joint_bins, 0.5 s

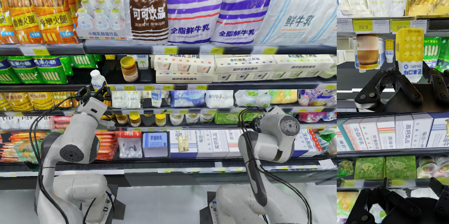R joints -4 -63 -6 -161 -4 127 -9, 350 -425 605, 48 -1 -88, -3 100 -2, 87. L joints 7 -78 -21 -161 -9 161 -13, 366 291 837, 97 9 -22, -9 100 1, 49. Camera -134 -28 1462, 52 2 -85, 7 -100 2

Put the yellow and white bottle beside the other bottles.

128 128 128 128 128 128 128 253 127 129 129 128 132 128 125 28
